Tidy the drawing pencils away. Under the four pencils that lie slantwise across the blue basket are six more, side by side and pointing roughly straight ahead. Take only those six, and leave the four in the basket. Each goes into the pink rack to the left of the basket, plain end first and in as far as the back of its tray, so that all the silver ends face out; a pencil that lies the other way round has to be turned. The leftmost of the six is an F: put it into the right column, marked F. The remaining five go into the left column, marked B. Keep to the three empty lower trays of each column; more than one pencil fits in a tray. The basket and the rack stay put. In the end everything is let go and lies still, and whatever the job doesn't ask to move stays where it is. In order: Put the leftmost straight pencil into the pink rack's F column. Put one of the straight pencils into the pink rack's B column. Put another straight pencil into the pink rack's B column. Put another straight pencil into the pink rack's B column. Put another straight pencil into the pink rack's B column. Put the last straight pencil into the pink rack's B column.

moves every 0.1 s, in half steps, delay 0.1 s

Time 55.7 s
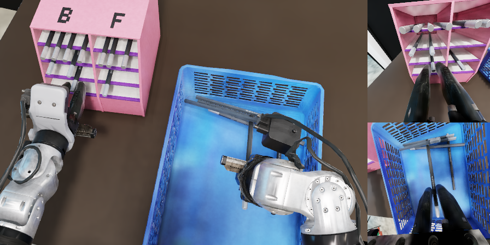C563 R520662311492591542597517482007e539631256 L455663347512526596599500487015e440646259

R477464531e468472530 L499488504
R476468530502508495494e463474526 L499490503
R475458538504514494494 L499494503
R469444549507518491494 L501494502
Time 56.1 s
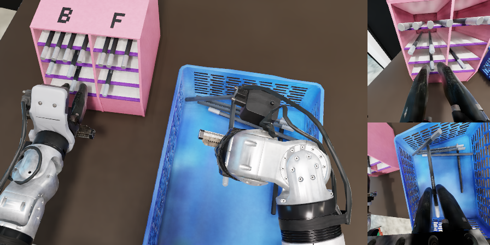C563 R515656316494590542597516481007e534626261 L455663348513525596599500487014e440646259

R482464532504514494494
R485476537509522495494 L498496494
R481474549516530492494 L497496486
R487478560527534493494 L502492463499502498500
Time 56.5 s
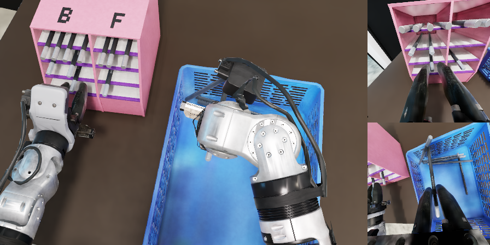C563 R508649324502588547594514470007e528620265 L455662347513524596599500486014e439646257

R506492559532534495494 L506490445499504498500
R521500552536526500494 L532482440502508493510
R523504547537520504494 L553478445506512492510
R519498536531512504494 L547484460504512492506
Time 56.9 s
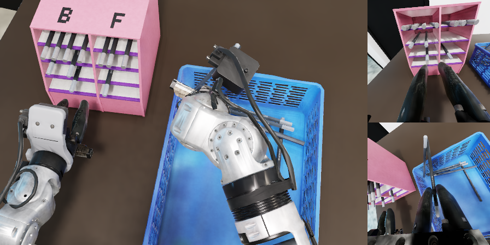C563 R509651331510580559589519459007e525619265 L458661338516523596599500484020e437647250

R518492528531508504494 L553490458502514493500
R518496521532506508494 L561492455501514491500
R517496517532506508494 L562492453501514491500
R512490509534504511494 L564490452499516492500
